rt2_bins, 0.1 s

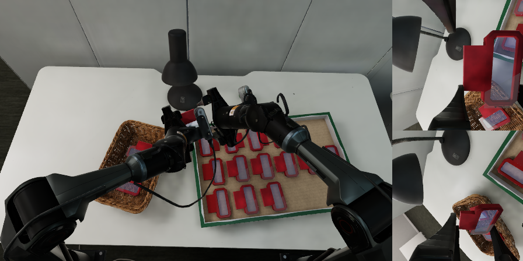R 380 -37 231, 40 51 -77, -69 -38 -61, 89. L 365 48 202, 69 -1 -73, -68 -36 -64, 70. Camera 0 0 889, 46 0 -89, 2 -100 1

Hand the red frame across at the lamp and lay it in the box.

0 128 128 128 128 128 128 29 128 128 127 128 128 128 105
